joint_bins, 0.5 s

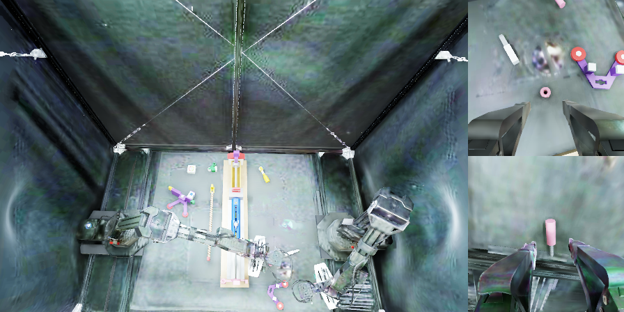R joints 59 -10 52 -4 46 49, -193 -353 60, 0 0 -100, 97 24 0, 34. L joints -9 37 -15 -5 34 6, -109 -140 56, -15 -54 -83, -97 23 2, 39. Camera -208 17 1216, 45 -1 -89, 2 -100 2

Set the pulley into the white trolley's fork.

128 128 128 128 128 127 139 128 146 114 128 125 128 160
